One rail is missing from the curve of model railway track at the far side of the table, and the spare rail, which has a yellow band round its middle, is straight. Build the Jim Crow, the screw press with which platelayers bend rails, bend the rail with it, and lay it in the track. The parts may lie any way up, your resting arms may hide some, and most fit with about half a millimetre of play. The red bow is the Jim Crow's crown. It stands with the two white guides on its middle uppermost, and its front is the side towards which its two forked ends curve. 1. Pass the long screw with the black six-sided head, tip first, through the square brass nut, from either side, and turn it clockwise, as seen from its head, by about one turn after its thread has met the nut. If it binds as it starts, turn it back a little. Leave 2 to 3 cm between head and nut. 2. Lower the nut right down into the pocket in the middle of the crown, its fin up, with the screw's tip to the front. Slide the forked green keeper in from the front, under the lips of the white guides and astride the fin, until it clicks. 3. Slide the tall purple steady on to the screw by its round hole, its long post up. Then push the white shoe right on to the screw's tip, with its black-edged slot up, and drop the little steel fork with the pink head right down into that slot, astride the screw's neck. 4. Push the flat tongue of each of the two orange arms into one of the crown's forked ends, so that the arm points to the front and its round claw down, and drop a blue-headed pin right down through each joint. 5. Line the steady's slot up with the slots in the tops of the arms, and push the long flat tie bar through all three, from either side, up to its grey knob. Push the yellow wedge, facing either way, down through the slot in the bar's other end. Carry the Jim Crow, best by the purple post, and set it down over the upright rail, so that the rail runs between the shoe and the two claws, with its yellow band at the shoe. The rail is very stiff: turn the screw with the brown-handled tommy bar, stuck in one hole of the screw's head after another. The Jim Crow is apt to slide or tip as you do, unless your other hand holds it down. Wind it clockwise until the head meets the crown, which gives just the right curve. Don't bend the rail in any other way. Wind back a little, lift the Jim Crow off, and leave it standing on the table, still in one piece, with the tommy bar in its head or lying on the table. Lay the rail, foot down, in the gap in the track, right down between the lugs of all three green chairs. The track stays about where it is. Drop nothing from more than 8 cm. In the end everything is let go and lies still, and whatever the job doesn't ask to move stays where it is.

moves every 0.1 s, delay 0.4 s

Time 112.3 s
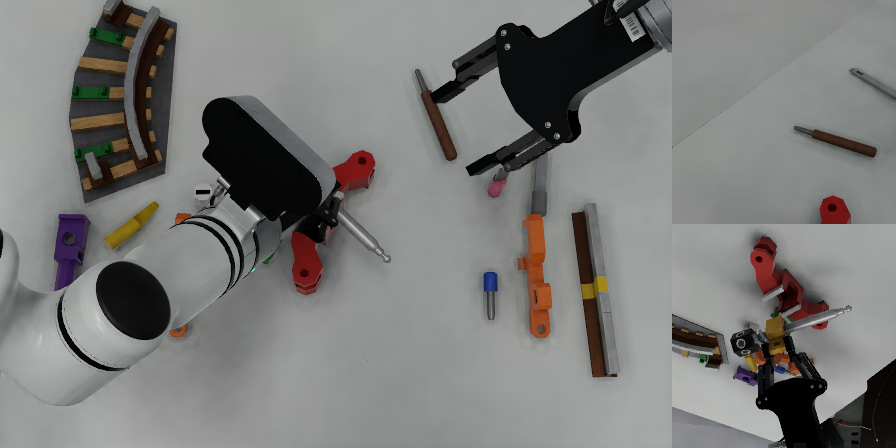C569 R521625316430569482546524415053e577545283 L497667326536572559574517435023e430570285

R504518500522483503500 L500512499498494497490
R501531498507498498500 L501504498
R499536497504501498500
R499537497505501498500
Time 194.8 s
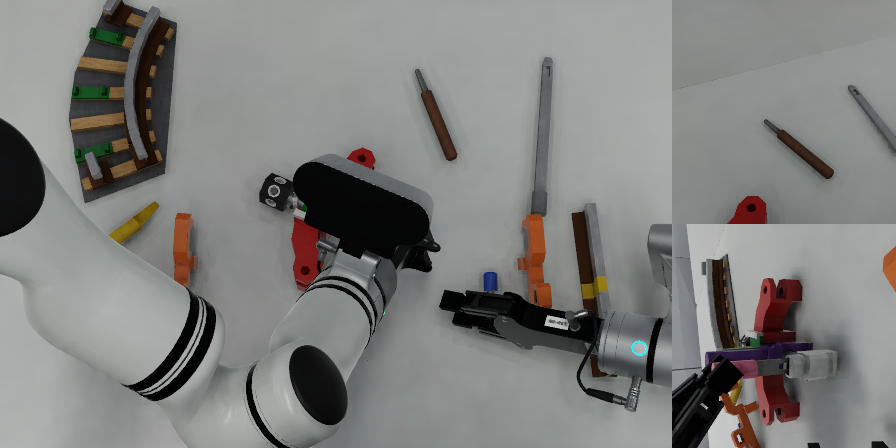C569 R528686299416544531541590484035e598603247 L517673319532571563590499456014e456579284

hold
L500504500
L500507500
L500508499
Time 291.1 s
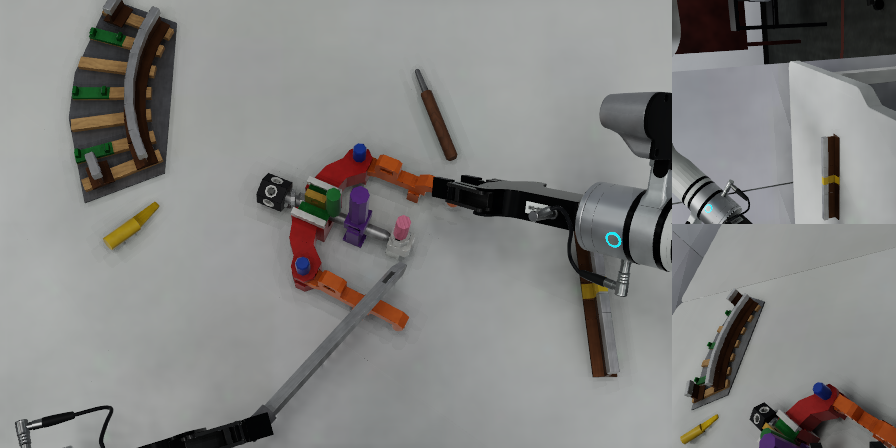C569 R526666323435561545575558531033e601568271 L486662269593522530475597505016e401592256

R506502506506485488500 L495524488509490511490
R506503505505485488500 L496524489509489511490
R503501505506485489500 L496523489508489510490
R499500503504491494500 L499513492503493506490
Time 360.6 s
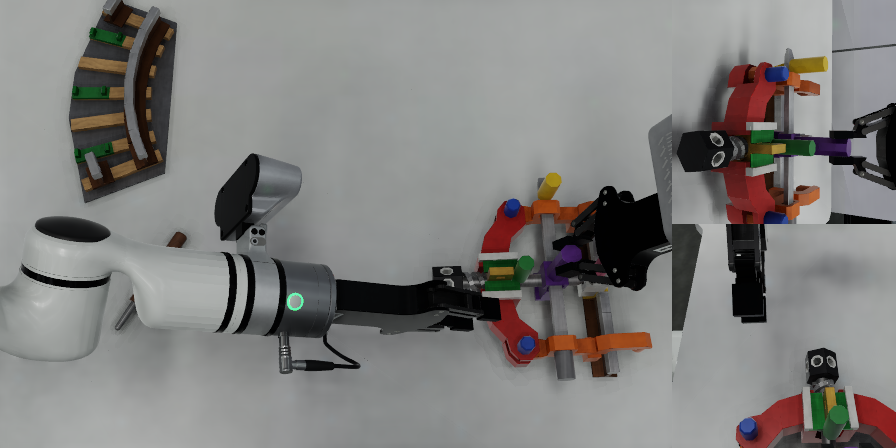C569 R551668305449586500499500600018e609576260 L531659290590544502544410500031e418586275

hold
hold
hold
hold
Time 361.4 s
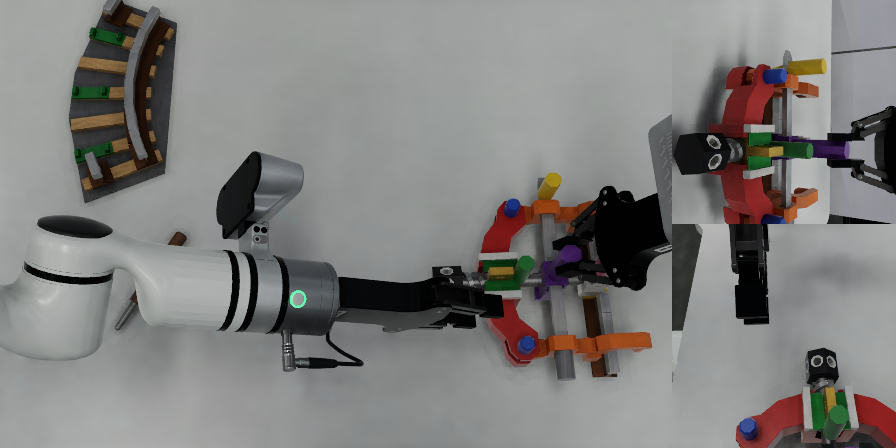C569 R551668305449586500499500600018e609575260 L531658291590544503544410501031e419586276

R498505501
R500506501
R500507501
R499506500
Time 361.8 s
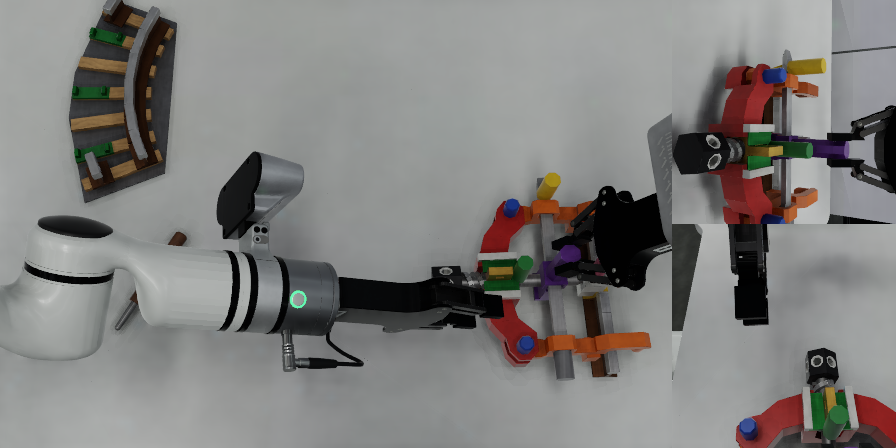C569 R551668306448586500499500600018e609576260 L531658291590544503544410501031e419585276

R499503500
R501502500
R502502500
R502502500
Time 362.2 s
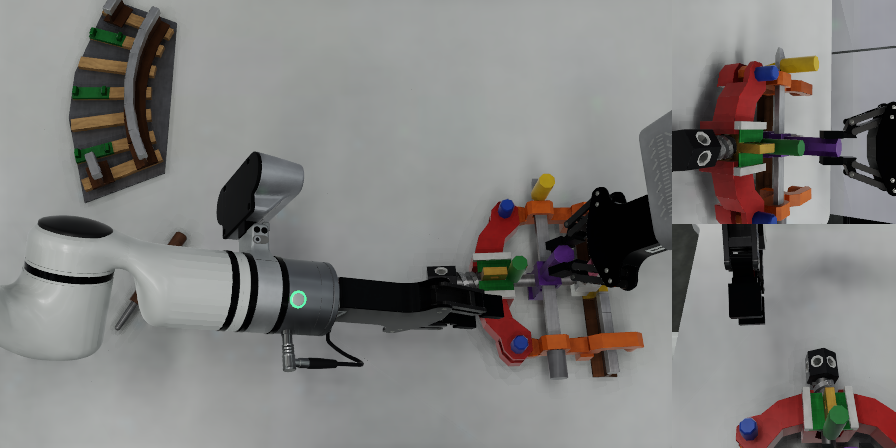C569 R549670306448585500499500600018e608577260 L531658291590544503544410501031e419585276

R501502500
hold
hold
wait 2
R500502501
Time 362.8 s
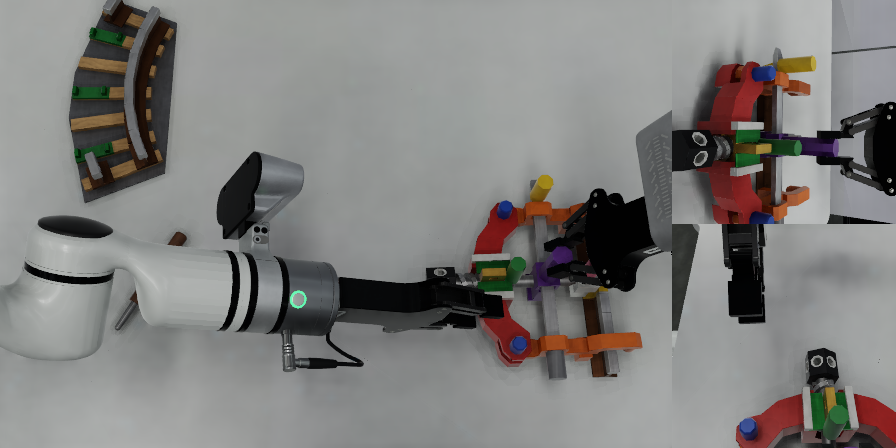C569 R549671306448586500499500600018e608577260 L531658291590544503544410501031e419585276

R500503501
R500504500
R500504499
R500504499
R500504499
R501503499
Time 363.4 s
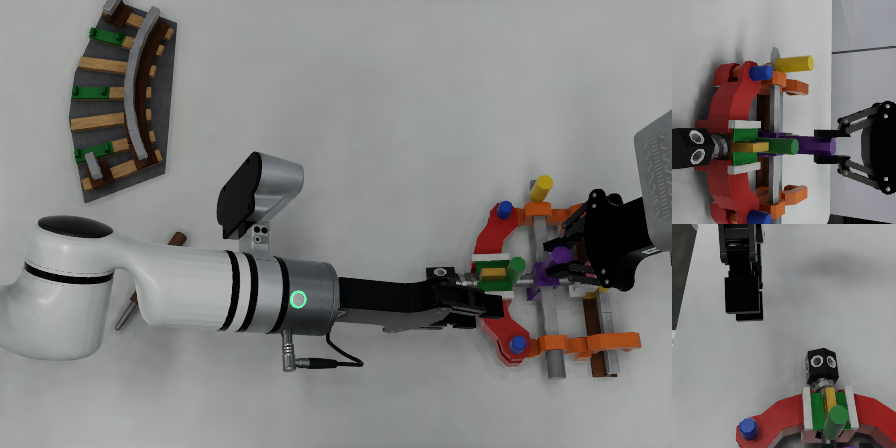C569 R549671306449586500500500600018e608578261 L531658291590544503544410501031e419585276

hold
hold
hold
hold
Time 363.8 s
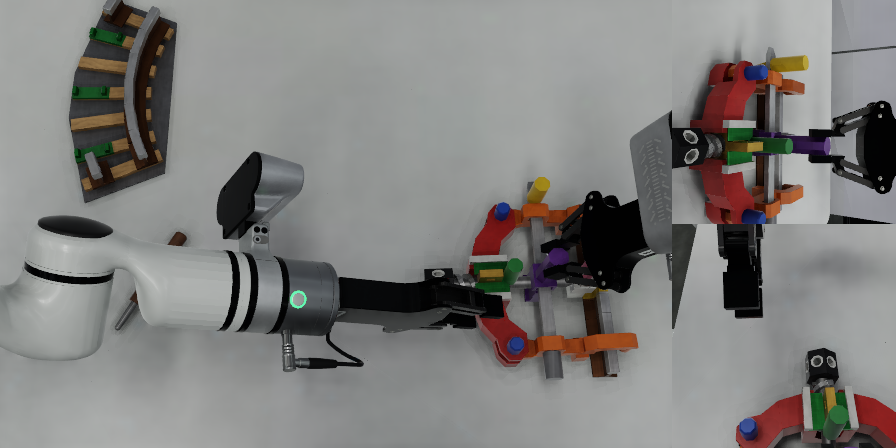C569 R549673306449586500499499600018e607579261 L531658291590544503544410501031e419585276

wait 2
R500503499
R500506499
R500506499
R500504499
R500502499
R500502499
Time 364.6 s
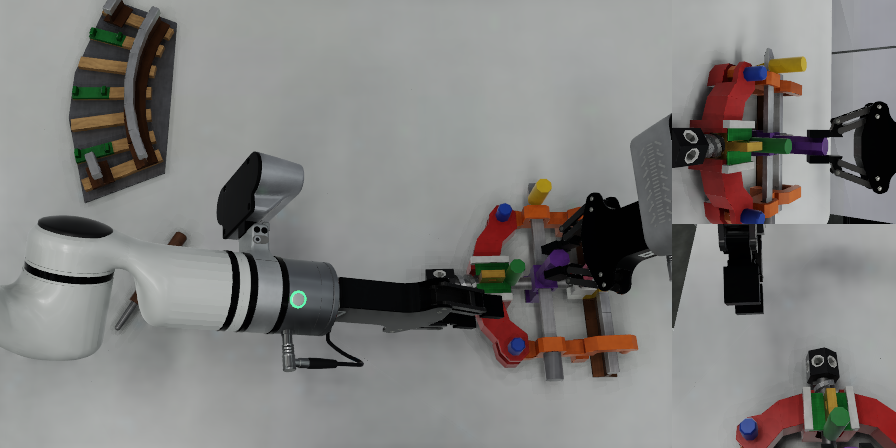C569 R550673306449586500499499600018e607579261 L531658291590544503544410501031e419585276

R500502499
R500502499
R500502499
R500502499
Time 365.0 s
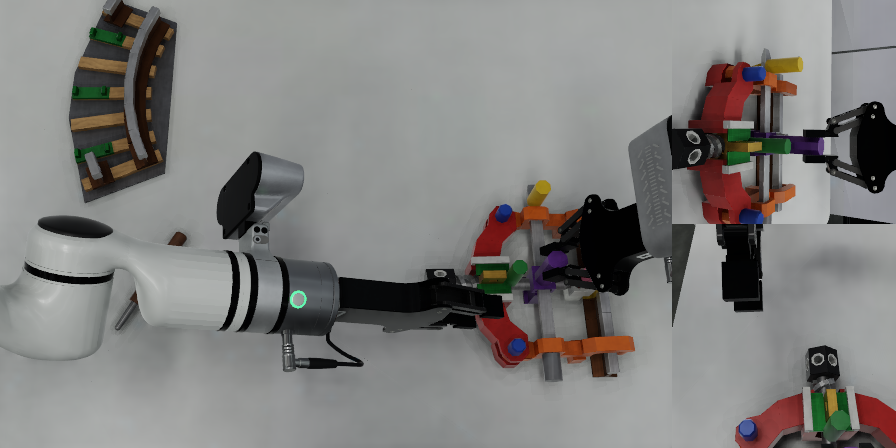C569 R549674306448586500499499600018e607580261 L531658291590544503544410501031e419585276

R500502499
R500502499
R501502499
R501502499
R500502499
R500502499
R501502498
R501502496
R501502496
R501502497
R502502497
R502502497
R502502497
R502502497
R502502497
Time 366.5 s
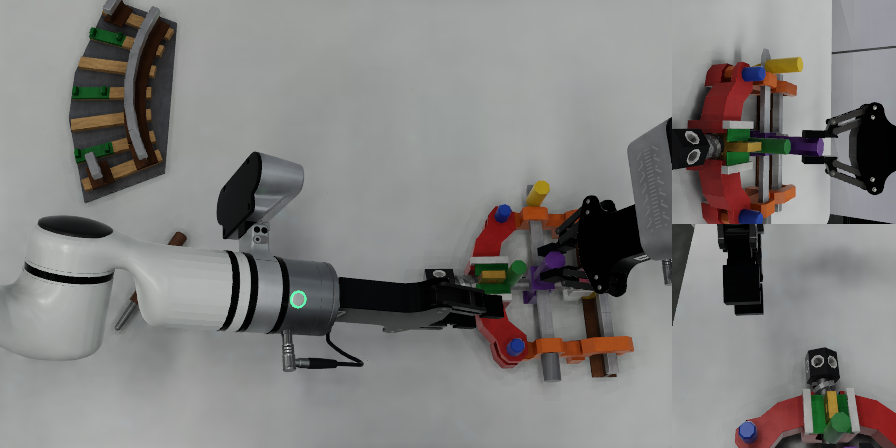C569 R549674306448585501500499600018e607580260 L531658291590544503544410501031e419585276

R502502497
R502501498
R502501498
R502501498
R502502498
R501501498
R501501498
R501501498 L493501503491499501500
R501501498 L487503505483497503500
R501501498 L485502511484497504500
R501501498 L486500510484497504500
R501501498 L485500510483496505500
R501501498 L485500510484496505500
R501501498 L485501511484495506500
R501501498 L485501510484495506500
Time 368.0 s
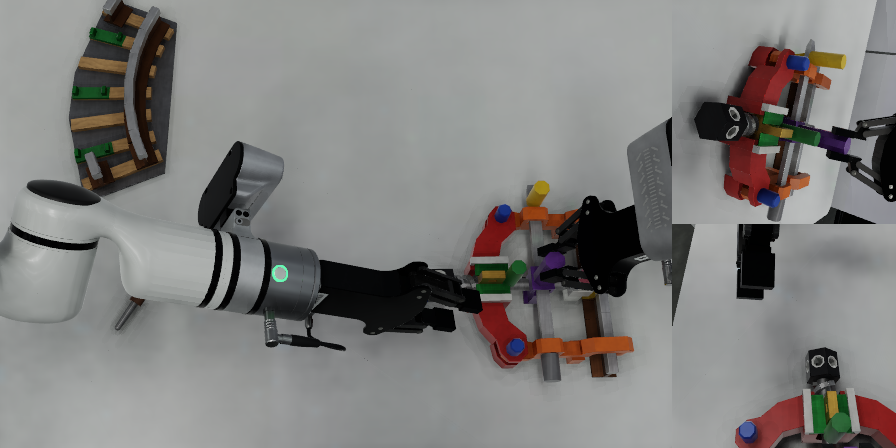C569 R549674306448585501500499600018e607580260 L526660292588547495547415524031e423579281

R501501498 L485501509485495506500
R501501498 L484502509485495507500
R501501498 L485502508484495508500
R501501498 L485502508485494508500
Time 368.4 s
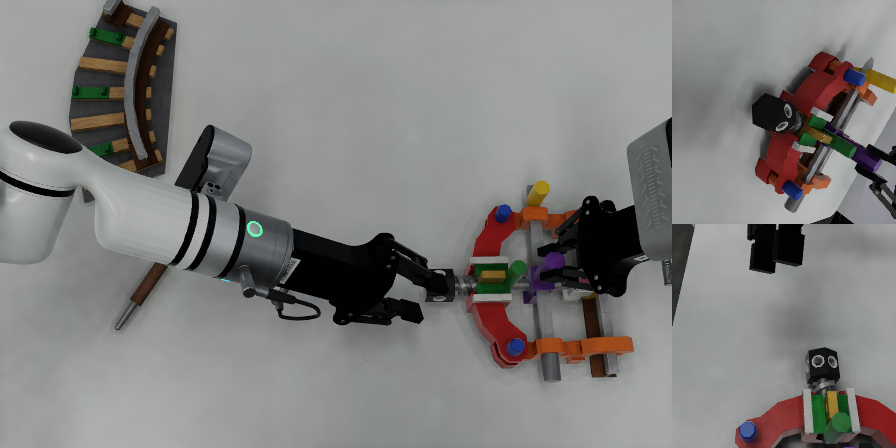C569 R549674306448585501500499600018e607580260 L519661295584552489551429549031e428573284

R501501498 L486502507486494508500
R501501498 L484503507486493509500
R501501498 L484502508486492510500
R501501498 L484503507487492510500
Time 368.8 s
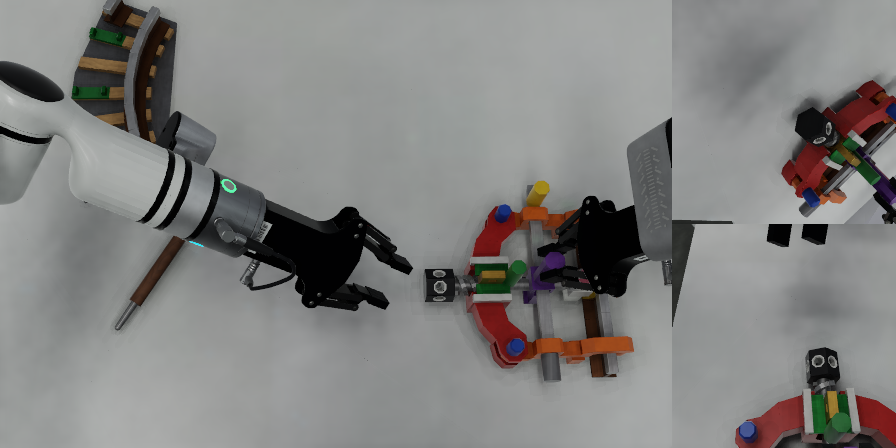C569 R549674306448585501500499600018e607580260 L512663299580558483552449569031e433571286

R501501498 L484503508488492510500
R501501498 L484504507488492511500
R501501498 L484504507489491511500
R501501498 L484503507489490511500
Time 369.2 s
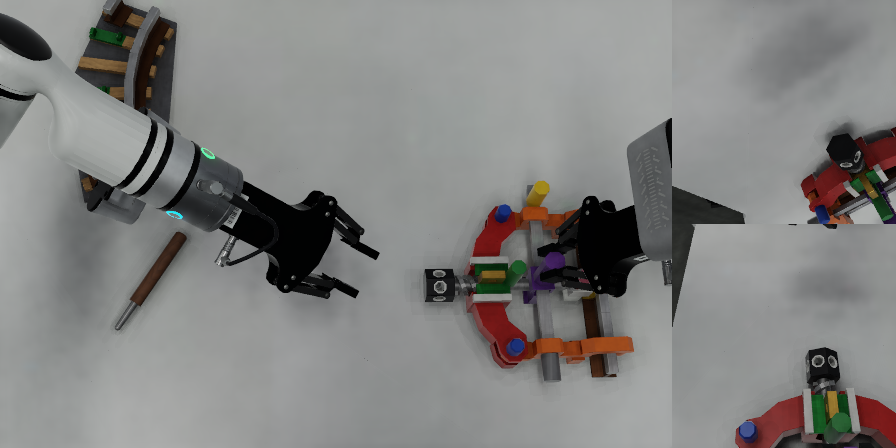C569 R549674306448585501500499600018e607580260 L505664302574564479548473584031e436570287

R501501498 L483503508490490512500
R501501498 L483504508491490512500
R501501498 L483504507492489512500
R501501498 L483504507492488512500
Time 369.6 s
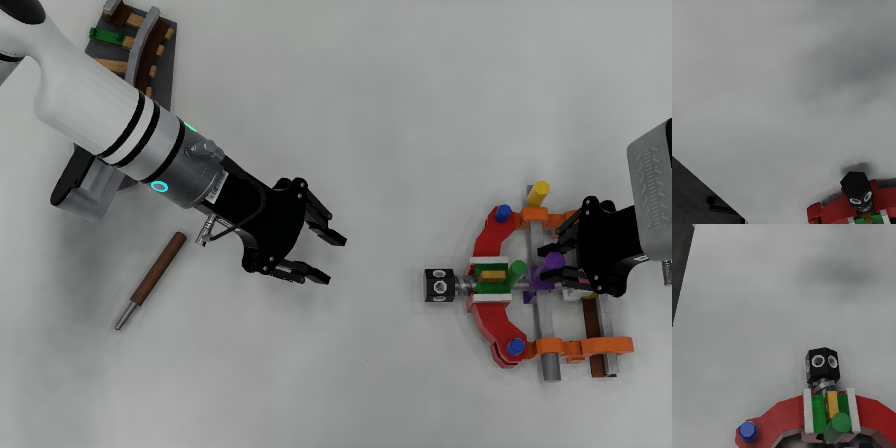C569 R549674306448585501500499600018e607580260 L498666305566571476537497593031e439570287

R501501498 L483502509493488512500
R501501498 L483503509494488512500
R501501498 L484503508495487512500
R501501499 L483503509496486512500
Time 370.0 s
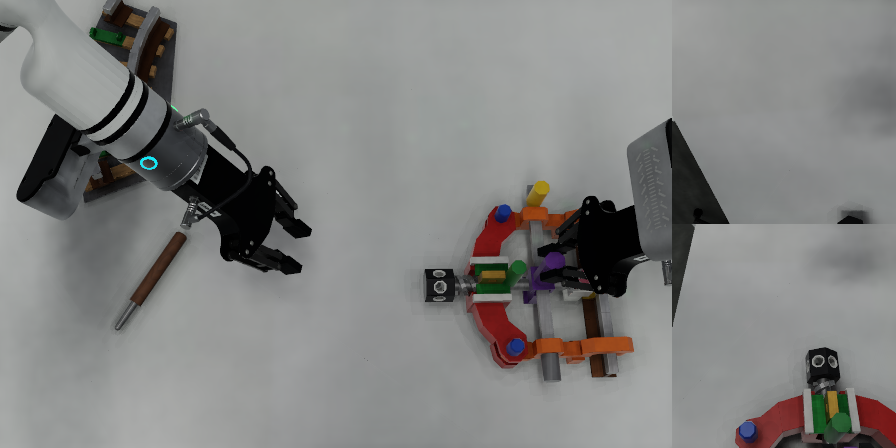C569 R549674306448585501500499600018e607580260 L490667308557579476519516597031e442569287

R501501499 L483502509497486512500
R501501498 L483502510497486512500
R501501498 L484502510498486512500
R501501499 L484503509499486512500
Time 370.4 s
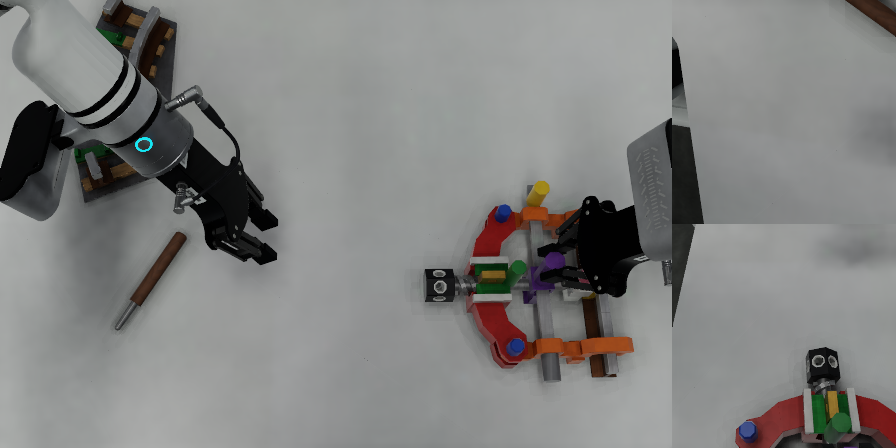C569 R549674306448585501500499600018e607580260 L483669311547586478496527596031e444566288

R501501499 L484502508499485511500
R501501498 L484501509500485511500
R501501498 L484501509500484511500
R501501499 L486501509501484511500
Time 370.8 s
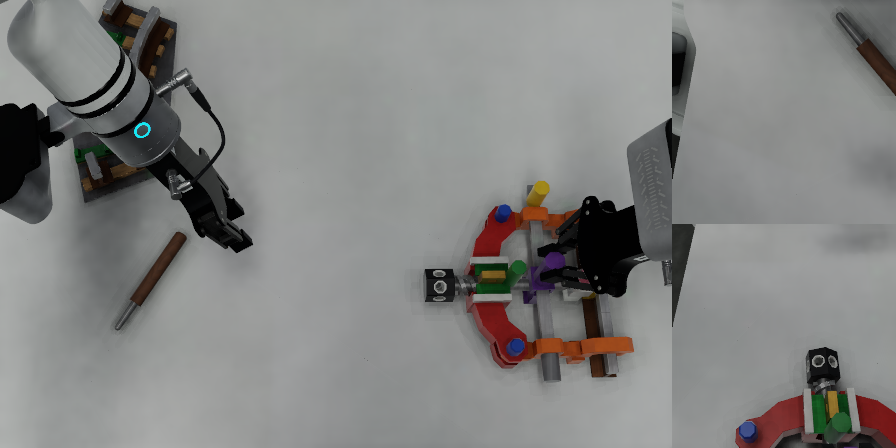C569 R549674306448585501500499600018e607580260 L476670315535592483470529591031e447561288

R501501499 L486502508502485510500
R501501498 L488503507502485510500
R501501498 L493501504501491506500
R501501499 L496501503501494504500e504496499
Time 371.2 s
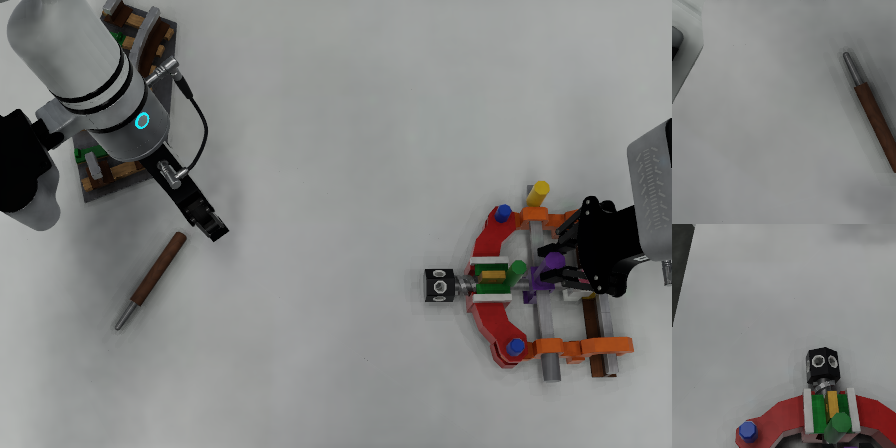C569 R549674306448585501500499600018e607580260 L469671318522597489444522580031e451557288

R501501499 L491502504502490506500
R501501498 L491502504502491506500
R501501498 L496501502501495504500
R501501499 L497501501501496503500
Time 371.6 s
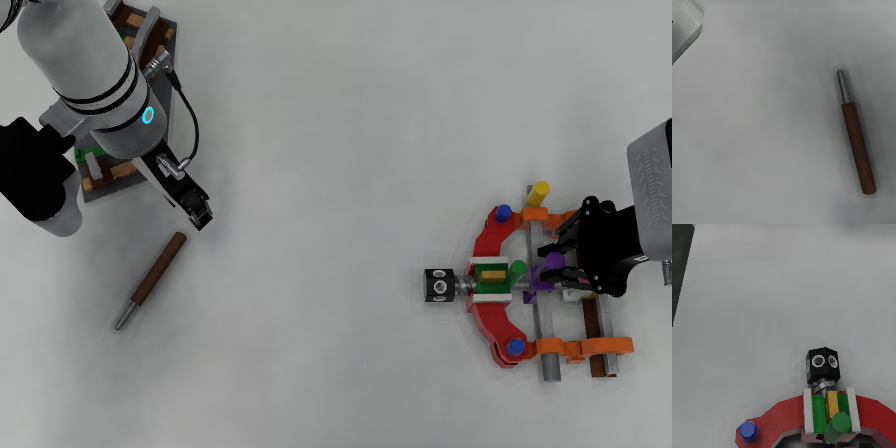C569 R549674306448585501500499600018e607580260 L465672321513599494429514569031e456554287

R501501499 L495501502502494503500
R501501498 L494501502502493504500
R501501498 L494501503502493504500
R501501499 L496501502501494503500
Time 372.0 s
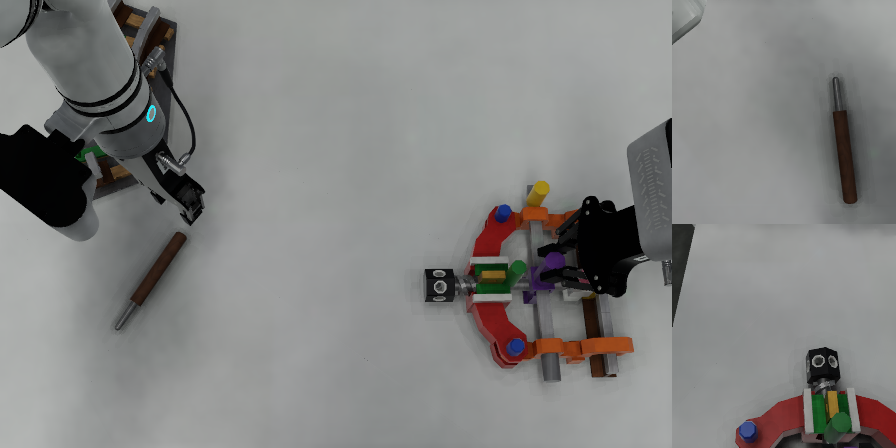C569 R549674306448585501500499600018e607580260 L462673322506600497421507561031e458553287

R501501499 L498501500500497502500
R501501498
R501501498
R501501499
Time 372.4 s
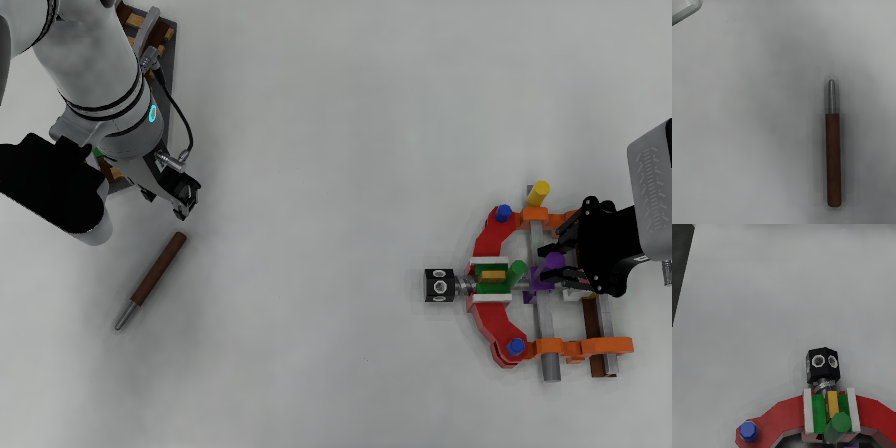C569 R549674306448585501500499600018e607580260 L460673323502600500415502553031e461553286

R501501499
R501501498
R501501498
R501501499
R501501499
R501501498
R501501498
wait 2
L498515498
R501501499 L496529495
L494535491
R501501498 L497522493
R501501498 L498519496
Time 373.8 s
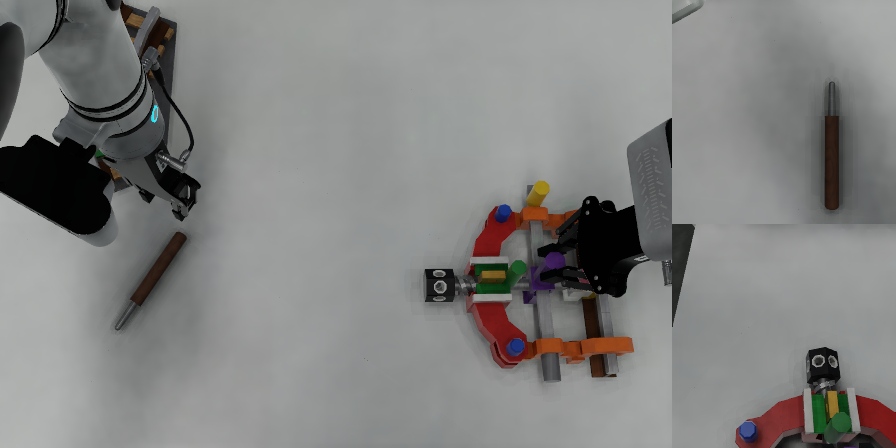C569 R549674306448585501500499600018e607580260 L459673323500600500414500551031e462553286

L499520499501500499500
L498521496
L499517496
L499513498
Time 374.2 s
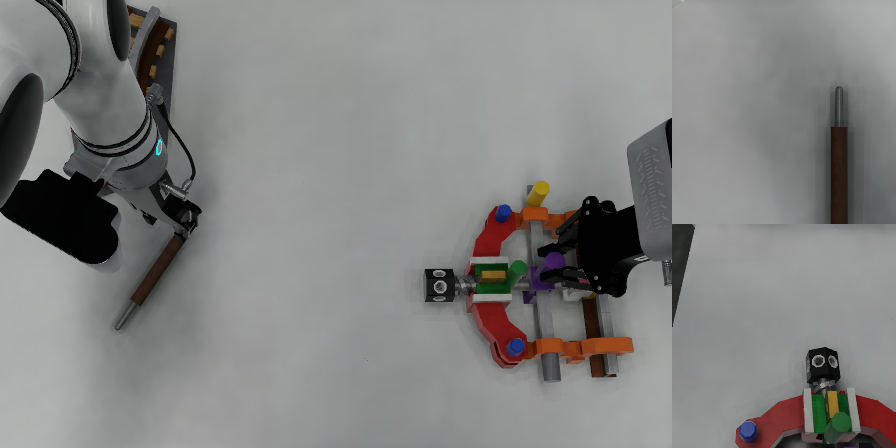C569 R549674306448585501500499600018e607580260 L458684321500600499414500551031e460561286

L499508498
L499507498
L499507499
L499508498
